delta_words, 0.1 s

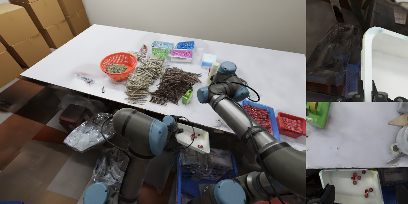R 362 733 608, 5 99 13, 94 0 -34, 87. L 172 1052 556, 30 92 24, 95 -28 -12, 11. Camera 987, -1 76 64, 100 2 0

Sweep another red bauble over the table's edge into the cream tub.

R tipaway 0 open 1 L up 22 near 2 tipaway 0 close 11
